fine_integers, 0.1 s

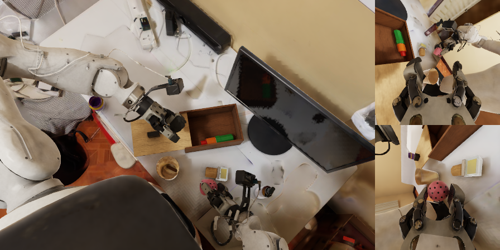R 293 6 104, -1 84 -55, 45 -49 -75, 52. L 308 183 204, 28 -91 -31, -48 -41 78, 71. Camera 200 -2 1041, 17 22 -96, 79 -61 0
29339,568,10447,-21047,-5045,-2626,5244,30837,18275,20426,19102,-3080,6157,7108

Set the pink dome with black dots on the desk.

29013,-191,9967,-21228,-6244,-3186,1160,30854,18251,20445,19114,-3084,6152,7116
